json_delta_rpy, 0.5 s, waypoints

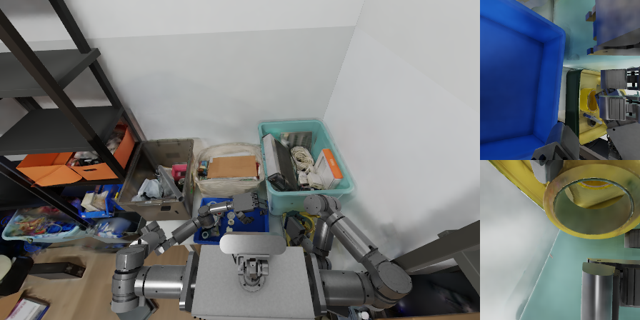R 341 -298 135, 33 -78 -53, -94 -32 -12, 86, tips -58 -49 146, -92 -154 147, -62 -165 144, -6 -90 63. L 362 -38 215, -21 -31 -93, 54 -83 16, 38, tips -57 85 126, -61 127 121, -39 154 127, -11 105 32. Camera -111 8 1214, 66 5 -75, 3 -100 -3

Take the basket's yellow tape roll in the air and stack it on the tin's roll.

{"right": {"position": {"x": -1.8, "y": -0.1, "z": -4.0}, "rotation": {"roll": 0.0, "pitch": -0.1, "yaw": -0.1}, "grip": 0.50, "thumb": {"thumb_x": -0.2, "thumb_y": -0.1, "thumb_z": 0.0}, "index": {"index_x": -0.4, "index_y": -0.7, "index_z": 0.0}, "ring": {"ring_x": 0.1, "ring_y": -0.1, "ring_z": 0.5}}, "left": {"position": {"x": 0.0, "y": 0.0, "z": 0.1}, "grip": 0.32, "thumb": {"thumb_x": 0.0, "thumb_y": 0.3, "thumb_z": -0.3}, "index": {"index_x": 0.2, "index_y": -0.6, "index_z": -0.3}, "middle": {"middle_x": 0.3, "middle_y": -0.7, "middle_z": -0.2}, "ring": {"ring_x": -0.1, "ring_y": 0.0, "ring_z": -0.2}}}
